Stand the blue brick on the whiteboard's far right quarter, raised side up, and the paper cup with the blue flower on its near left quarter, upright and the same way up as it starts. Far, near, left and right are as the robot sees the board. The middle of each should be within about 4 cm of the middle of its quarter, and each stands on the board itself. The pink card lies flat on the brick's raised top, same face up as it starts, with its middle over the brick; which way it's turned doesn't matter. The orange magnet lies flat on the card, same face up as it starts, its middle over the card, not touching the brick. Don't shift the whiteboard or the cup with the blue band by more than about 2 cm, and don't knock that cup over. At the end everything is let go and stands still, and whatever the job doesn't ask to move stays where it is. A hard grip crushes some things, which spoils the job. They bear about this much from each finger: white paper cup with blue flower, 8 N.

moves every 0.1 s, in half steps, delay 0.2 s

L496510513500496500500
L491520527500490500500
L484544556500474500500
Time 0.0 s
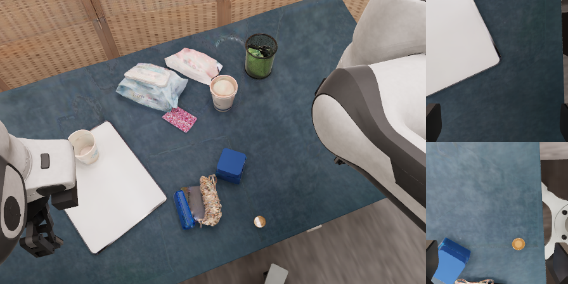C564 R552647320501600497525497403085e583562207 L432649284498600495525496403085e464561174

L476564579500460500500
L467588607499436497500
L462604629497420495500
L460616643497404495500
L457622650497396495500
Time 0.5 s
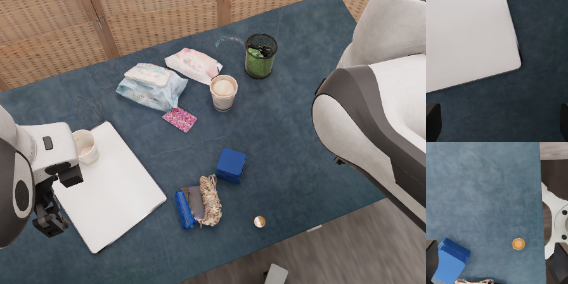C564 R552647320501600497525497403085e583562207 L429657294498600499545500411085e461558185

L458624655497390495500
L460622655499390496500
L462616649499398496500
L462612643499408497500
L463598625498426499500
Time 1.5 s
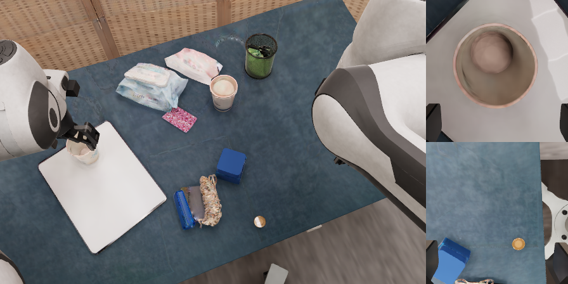C564 R552647320501600497525497403085e583562207 L416691337501600500600499496085e442563241

L494514517
L497508510
L498508506
L499508504
L499510504
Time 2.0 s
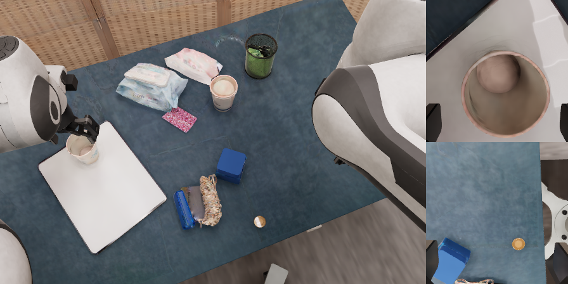C564 R552647320501600497525497403085e583562207 L415693342501600501600499501085e440566246

L499508504
L499506504
L497502501
hold
hold
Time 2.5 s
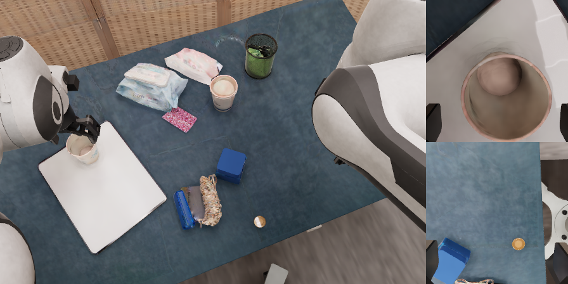C564 R552647320501600497525497403085e583562207 L415695342500600500600500502085e440566247

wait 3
L504504501
L508508502
L509510505
L509516505
L507520504
L505522504
L504524501
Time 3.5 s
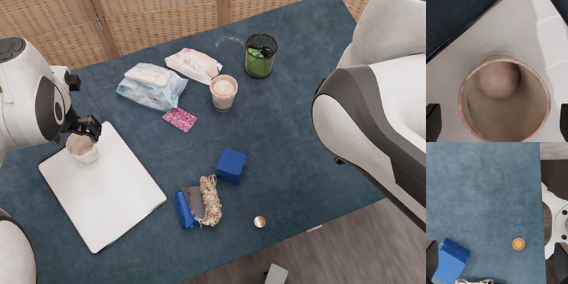C564 R552647320501600497525497403085e583562207 L415696343500600500600500502085e440567248

L502524501
L502522501
L502522501
L500522500
L500522500
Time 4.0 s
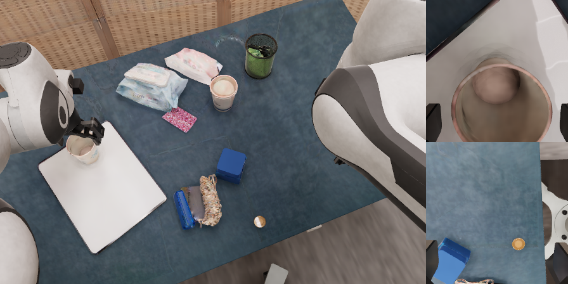C564 R552647320501600497525497403085e583562207 L416700343500600500600500502085e439568250

L500522500
L500522500
L502522501
L502522501
L500524500
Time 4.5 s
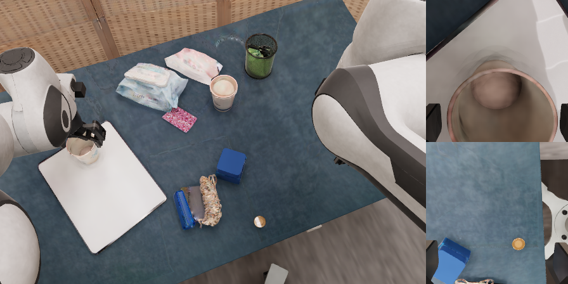C564 R552647320501600497525497403085e583562207 L416703343500600500600500502085e438569252

L500522500
L500522500
L500522500
L500520500
L499516502
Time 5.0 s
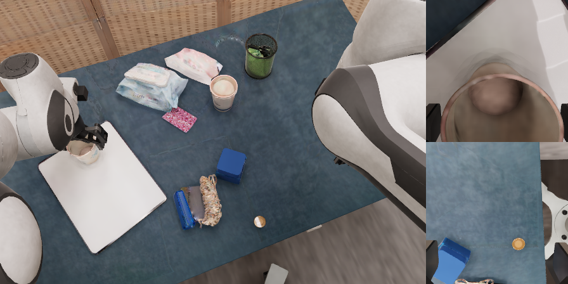C564 R552647320501600497525497403085e583562207 L416706343500600500600500502085e438571254

L499510502
L499506502
hold
hold
hold
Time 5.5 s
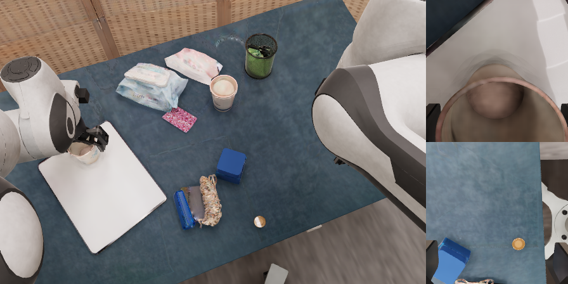C564 R552647320501600497525497403085e583562207 L416708343500600500600500502085e437572255

hold
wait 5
L500500500500500500486
L500500500500500500486
L500500500500500500489
hold
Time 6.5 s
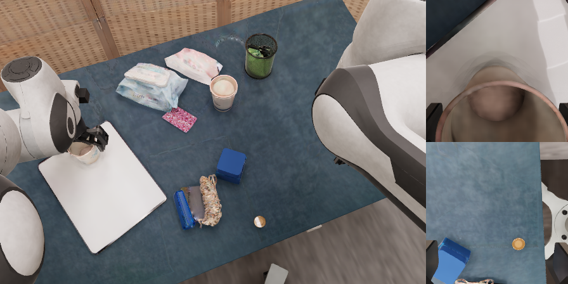C564 R552647320501600497525497403085e583562207 L416709343500600500600500502073e437572255

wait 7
L501484498
L501466496
L509450467
L517434436
L530440390
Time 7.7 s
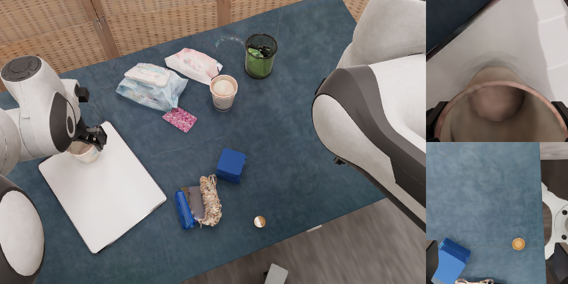C564 R552647320501600497525497403085e583562207 L415707344500600501600500502071e438570253

L541448349
L548462322
L550470314
L548478320
L545484330
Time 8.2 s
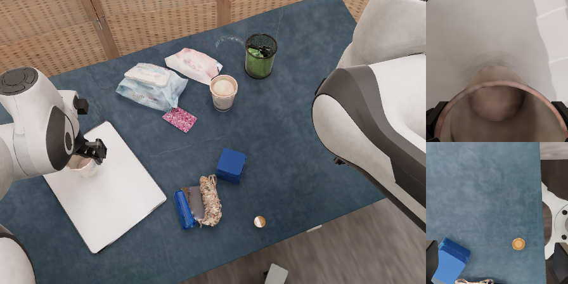C564 R552647320501600497525497403085e583562207 L420701326499600499600501502071e443563241

L538500359
L530516383
L519526422
L512530449
L506522470
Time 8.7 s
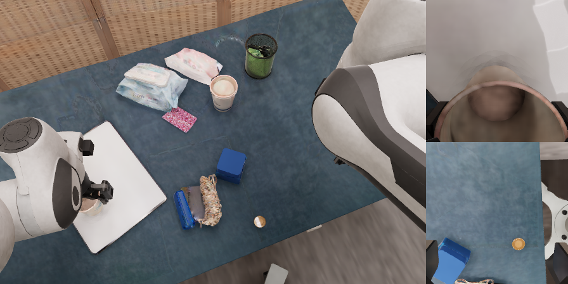C564 R552647320501600497525497403085e583562207 L426703304499600499600501503071e447557229

L502516482
L501512485
L501512485
L501512485
L501512485
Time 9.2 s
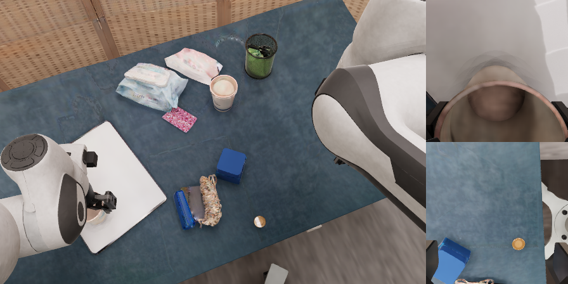C564 R552647320501600497525497403085e583562207 L427706302499600500600501503071e447557229

L501510485
L499510485
L499506485
L499506485
L498504487
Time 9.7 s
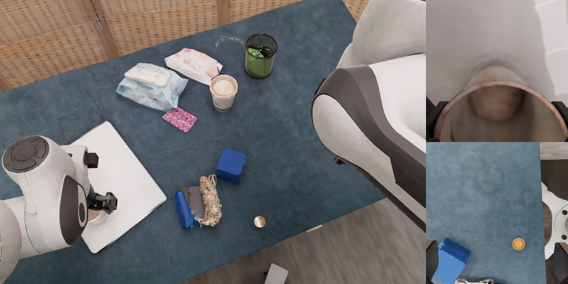C564 R552647320501600497525497403085e583562207 L427707302499600500600501503071e447558230

L498504487
L498502487
L499502489
L500500494
L501498496
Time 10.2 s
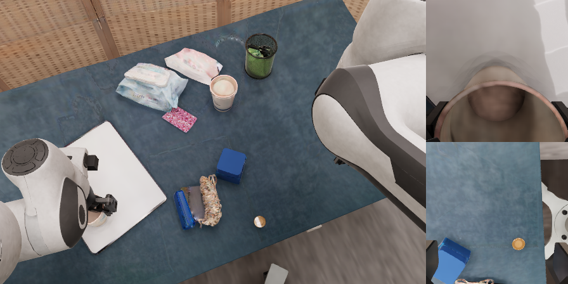C564 R552647320501600497525497403085e583562207 L427708301500600500600500502071e447558231

L503496499
L503496499
L503496499
L503496499
L503496499
L502496501
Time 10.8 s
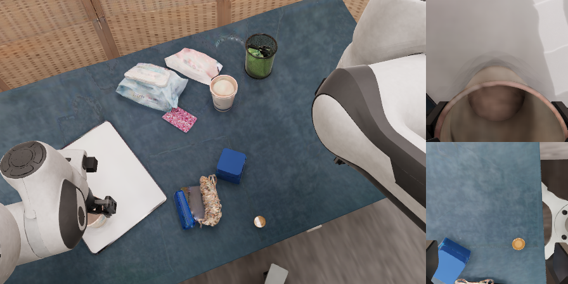C564 R552647320501600497525497403085e583562207 L427708300500600500600500502071e447558230

hold
hold
hold
hold
hold
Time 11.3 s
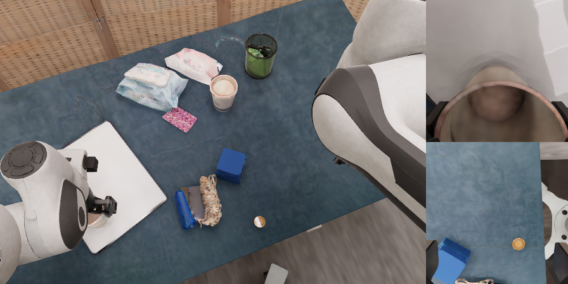C564 R552647320501600497525497403085e583562207 L427708300500600500600500502071e447558230

hold
L501500498498500499514
L501500498498500499514
L501500498498500499511
hold
L501498498
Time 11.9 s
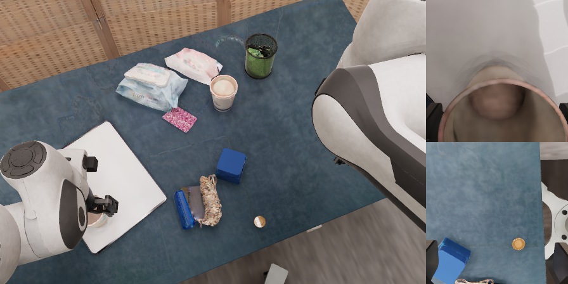C564 R552647320501600497525497403085e583562207 L427708300500600501600500502085e447558230

hold
L500478500
L499462502
L501428504
L504400508
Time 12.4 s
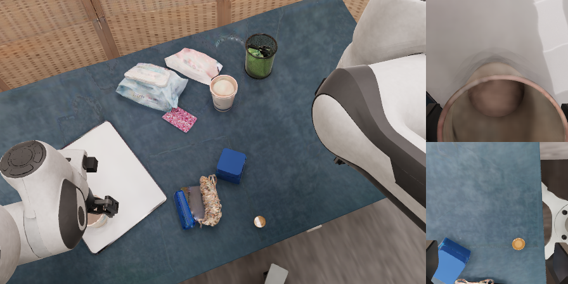C564 R552647320501600497525497403085e583562207 L427707300500600499600500502085e448557227

L536402531502504501500
L567412553504508501500
L614446577502512501500
L647476592500512500500
L670498598498514499500
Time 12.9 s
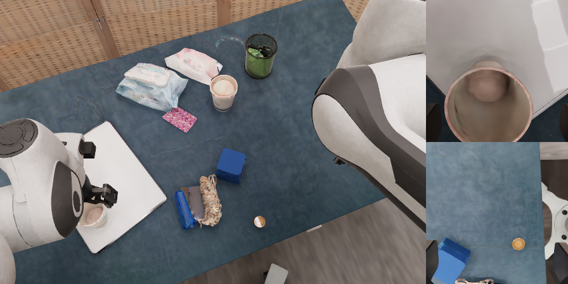C564 R552647320501600497525497403085e583562207 L433691304500600500600500499085e454555218

L678510598498514499500
L679518595496516499500
L677520590496516499500
L677522583496516499500
L679522577496516501500
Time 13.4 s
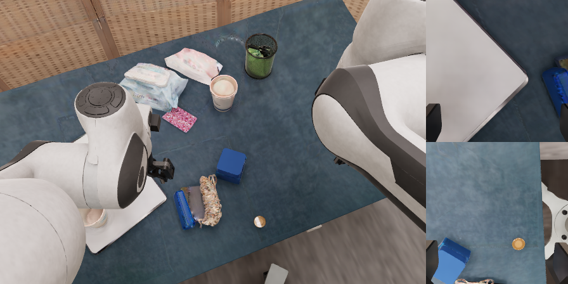C564 R552647320501600497525497403085e583562207 L466689318500600501599500487085e457556224

L676526568497514501500
L674532561497512501500
L648550550497510501500
L624566540497508501500
L579578534
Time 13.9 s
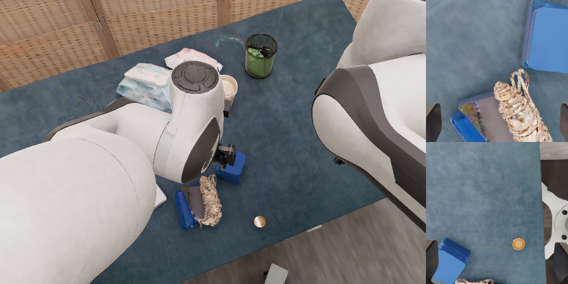C564 R552647320501600497525497403085e583562207 L496690326500600501597500477085e460560236

L549580531
L524564529
L513544530
L510528528
L508518526
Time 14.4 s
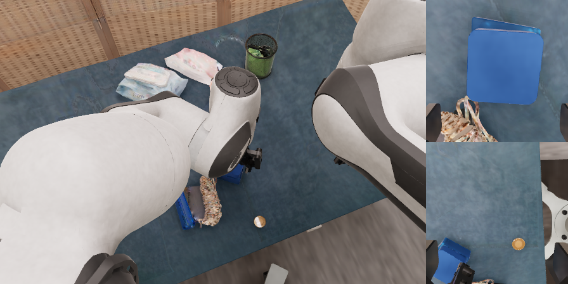C564 R552647320501600497525497403085e583562207 L508700328500600498596499474085e462565247

L509516524
L510516522
L509518518
L509514511
L504510506
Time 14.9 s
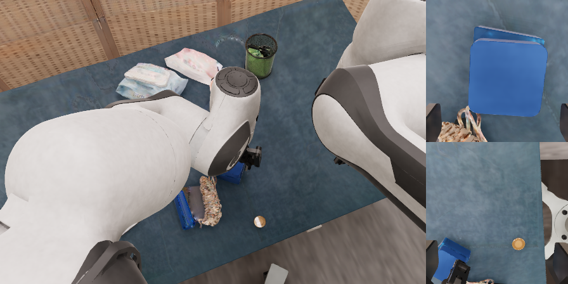C564 R552647320501600497525497403085e583562207 L509701330500600500597500474085e463566249

L501504503
hold
L498496499
L498494499
L499496497
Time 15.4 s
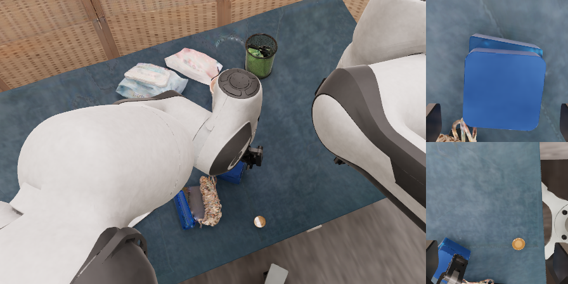C564 R552647320501600497525497403085e583562207 L510702331500600500597500475085e463568251

L499496497
L499496497
L499496497
L499496497
L499496497
L499496497
L497496497
L497498497
L497498495
L497500495
L497500495
L497500495
L502504501498504499500
L506508506498508499500
L506508506498508499500
L510514509498512499500
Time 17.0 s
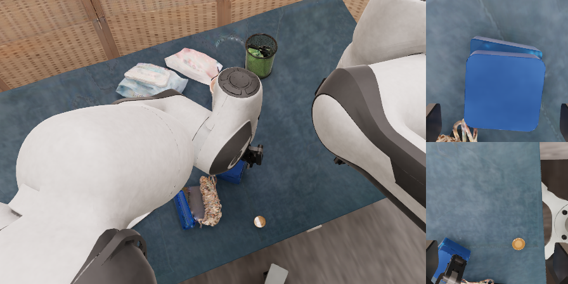C564 R552647320501600497525497403085e583562207 L510702331500600500597500474085e463567251

L512520514498514499500
L512522514498512499500
L514528515498510499500
L513534517498508499500
L513530517499506497500
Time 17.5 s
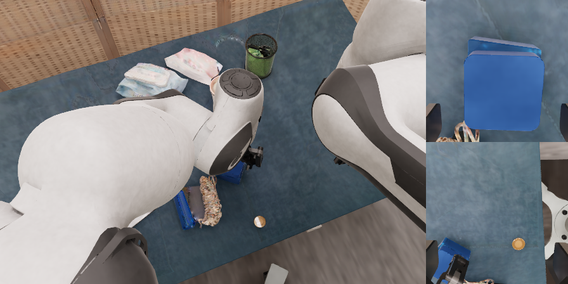C564 R552647320501600497525497403085e583562207 L510703331499600500595501470085e463568251

L511534518
L510536520
L510532522
L510534522
L512534523
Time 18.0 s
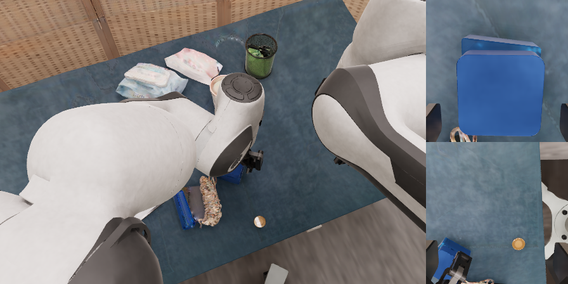C564 R552647320501600497525497403085e583562207 L510706331499600499595501468085e464569254

L512532521
L512534521
L512534521
L512534521
L512528521
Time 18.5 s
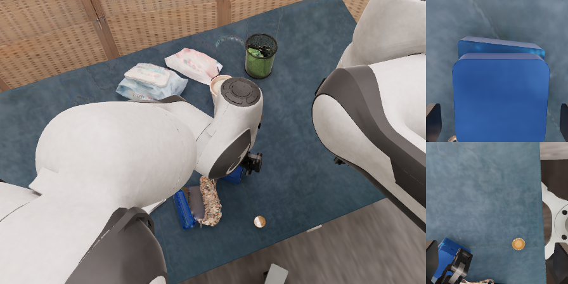C564 R552647320501600497525497403085e583562207 L510710331499600499595501467085e464571256

L512522523
L512518523
L510516522
L510516520
L510516520
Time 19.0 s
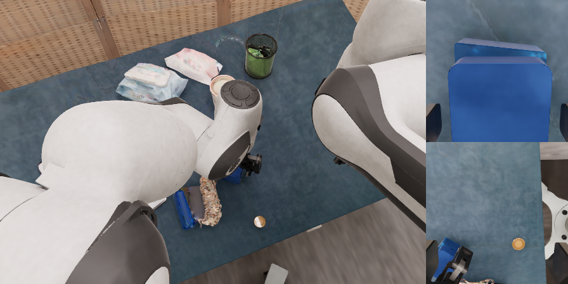C564 R552647320501600497525497403085e583562207 L510711331499600499594501467085e464572257

L510514516501500498460
L507512511501500498460
L504506508500500500460
L501502503500500500462
L500498500500500500471
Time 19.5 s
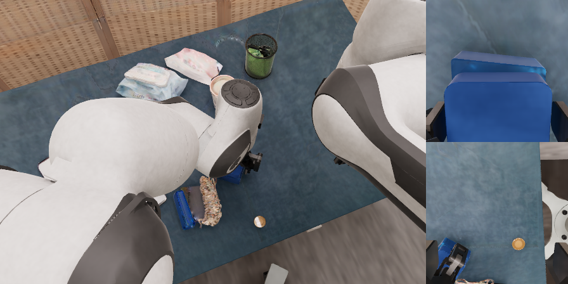C564 R552647320501600497525497403085e583562207 L511713333500600500594500467068e465574259

L499498497500500500473
L499498497500500500473
L499498497500500500473
L499498497
L499498497
L499498497
L499498497
L499498497
L499498497
L499498497
L499498497
L499498497
L499498497
L499498497
L499498497
L499498497
L499498497
L499498497
L499498497
L499498497
L499498497
L499498497
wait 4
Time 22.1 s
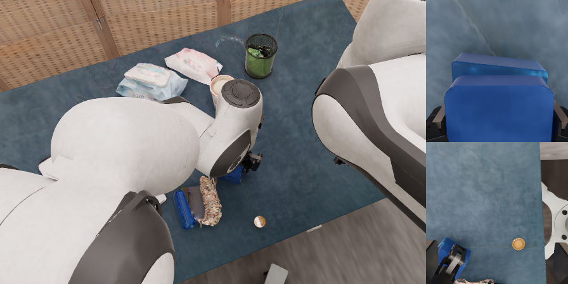C564 R552647320501600497525497403085e583562207 L511713333500600500594500467062e465573259

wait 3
L500482500
L500464500
L500428500
L499398496
L479392501497496501490
L458398507495492503490
L411434521495480503490
L375470535494470500490
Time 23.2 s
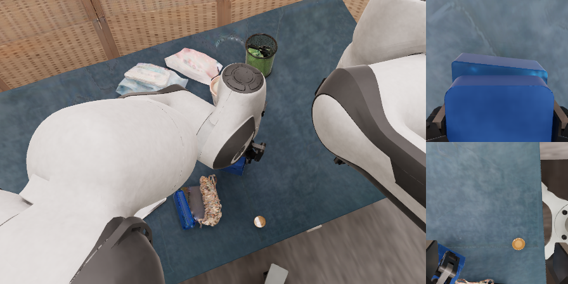C564 R552647320501600497525497403085e583562207 L511700335500600502595500470062e463569253

L345502544494456498490
L329522545494446498490
L325528540494438498490
L332530538496434499490
L340532534497432497490
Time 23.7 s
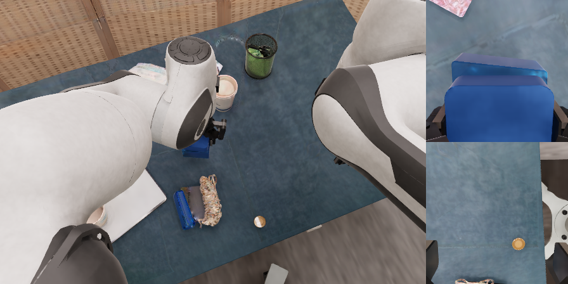C564 R552647320501600497525497403085e583562207 L481694344499600501600501498062e457566249

L342534532499430496490
L341536530499432496490
L338536527499434496490
L348536522499442497490
L358536521501450498490
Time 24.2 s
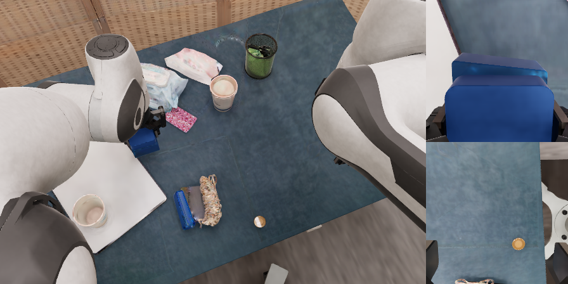C564 R552647320501600497525497403085e583562207 L448698346499600500591501541062e449567251

L393548520501462498490
L420558520501472498490
L457564522499482497490
L484564524499490497490
L500552525501494496490
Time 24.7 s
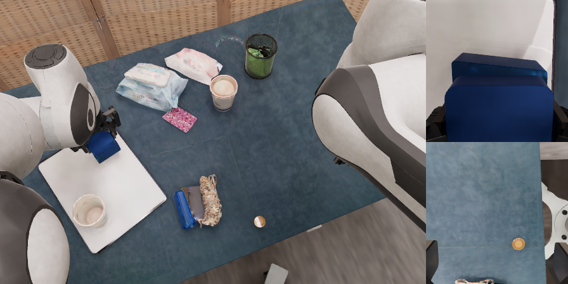C564 R552647320501600497525497403085e583562207 L425704345499600500579501562062e444570254

L504538527
L503528524
L503520524
L503516524
L503514524
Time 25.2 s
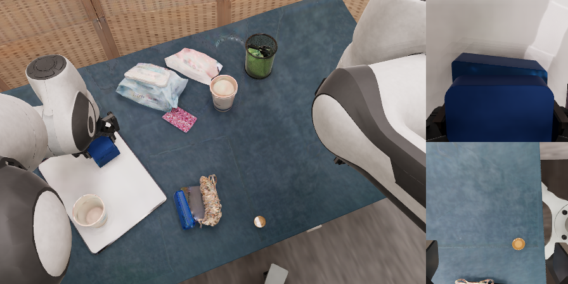C564 R552647320501600497525497403085e583562207 L425710345499600500578501563062e443572257

L503514524
L501516521
L502516520
L502512513
L503506509
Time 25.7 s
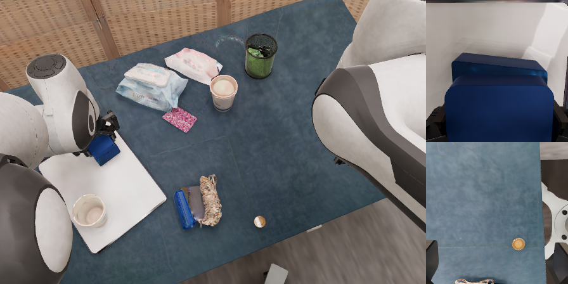C564 R552647320501600497525497403085e583562207 L425711347500600500577500564062e442573258

L503500503
hold
L501498496
L499498496
L499498496
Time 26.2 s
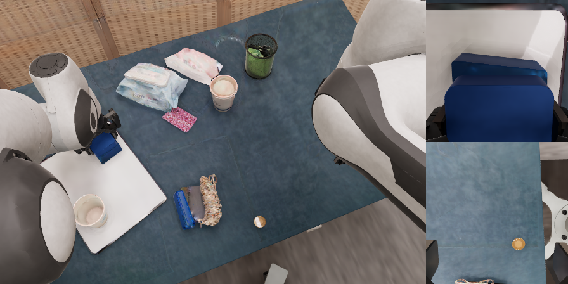C564 R552647320501600497525497403085e583562207 L425712349500600500577500564062e442575260

L499498496
L499498496
L499498496
L499498496
L499498496
L499498496
L499498496
L499498496
L499498496
L499498496
L499498496
L499498496
L501498496
L501498496
L501498496
L501496496497500501523
L501496496499500502523
L501496498500500500523
L500496500500500500516
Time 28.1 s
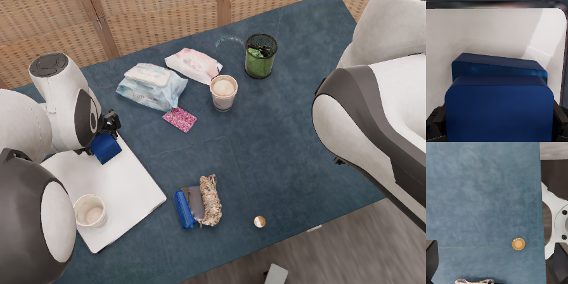C564 R552647320501600497525497403085e583562207 L425712348500600500577500563069e442575260

L498498499500500500508
hold
L498484499
L498466499
L505442504
L511424506
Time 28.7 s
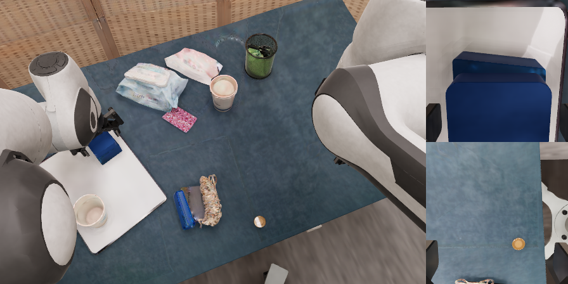C564 R552647320501600497525497403085e583562207 L425710348500600500577500563085e443573258

L549434523500494500491
L584452538500490500491
L630474559500482500493
L659490575500476500500
L671502588500472500500
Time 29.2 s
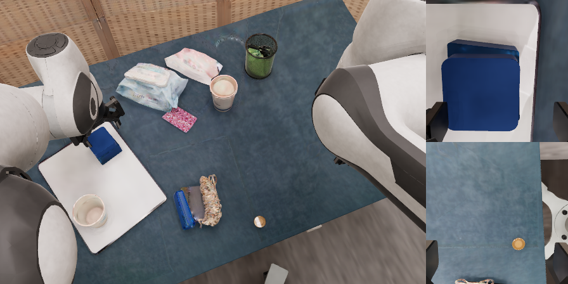C564 R552647320501600497525497403085e583562207 L431700350500600500576500565076e446570255

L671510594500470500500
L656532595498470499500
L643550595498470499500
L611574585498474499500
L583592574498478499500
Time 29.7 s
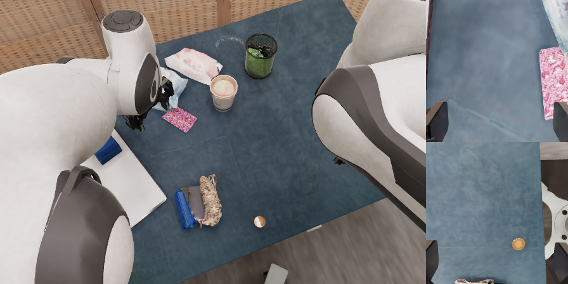C564 R552647320501600497525497403085e583562207 L466697362500600500565500576076e457574260

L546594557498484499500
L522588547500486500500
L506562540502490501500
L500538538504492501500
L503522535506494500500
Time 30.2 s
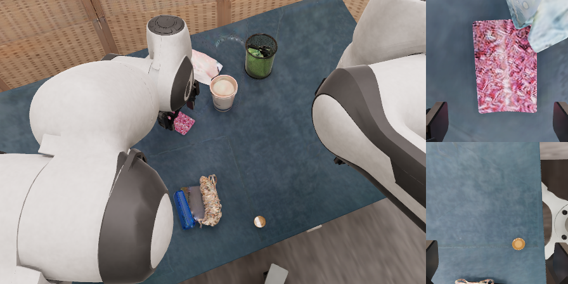C564 R552647320501600497525497403085e583562207 L477710367500600497559502581076e462583269

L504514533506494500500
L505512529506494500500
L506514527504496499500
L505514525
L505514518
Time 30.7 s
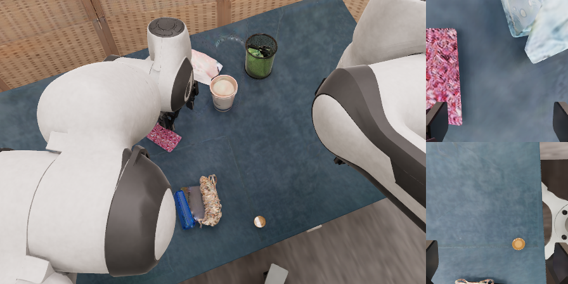C564 R552647320501600497525497403085e583562207 L477711368500600498558502582076e462585271

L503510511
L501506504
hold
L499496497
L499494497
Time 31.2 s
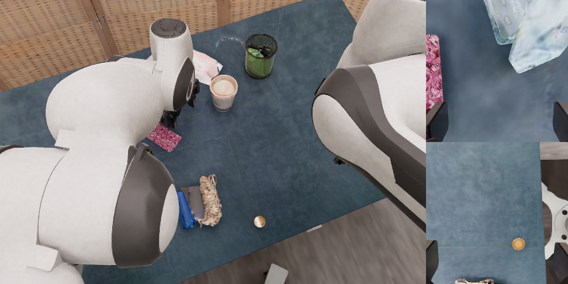C564 R552647320501600497525497403085e583562207 L478714371500600499557501582076e463588272

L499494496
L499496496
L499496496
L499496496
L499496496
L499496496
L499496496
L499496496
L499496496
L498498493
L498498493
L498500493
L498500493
